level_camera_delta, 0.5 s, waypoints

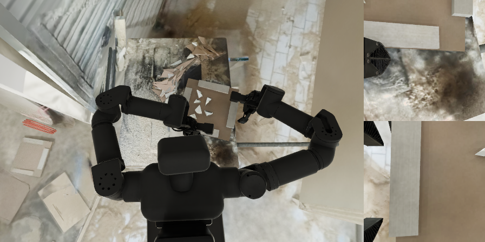R 321 1174 424, -17 99 2, 23 1 97, 108. L 77 1140 272, 34 94 -7, -22 1 -97, 0. Camera 1164, -1 95 30, 100 1 0

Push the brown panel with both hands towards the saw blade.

R523435498502500500500 L495439471499500500549
